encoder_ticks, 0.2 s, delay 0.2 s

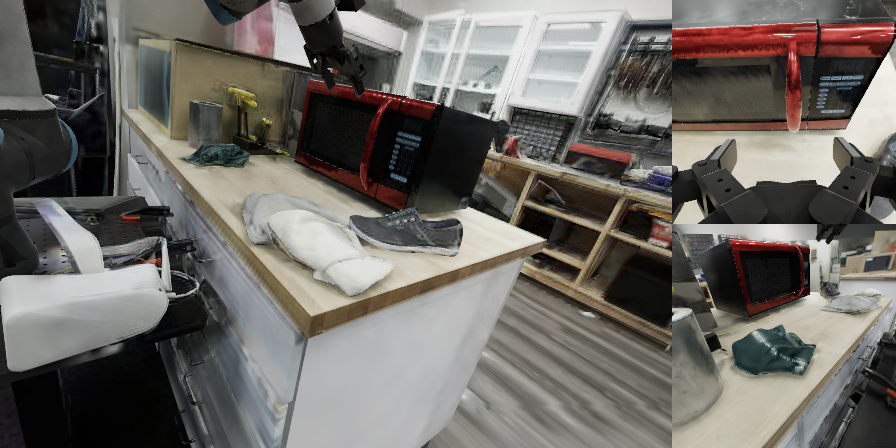R joints -210 -94 110 -143 -64 -25, 606 -69 279, 70 10 -71, 9 -99 -4, 85. Camera 130 -659 267, 62 69 -37, 78 -60 19
-339,973,3296,416,1316,1762,85

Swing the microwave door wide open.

-345,993,3311,351,1339,1728,85
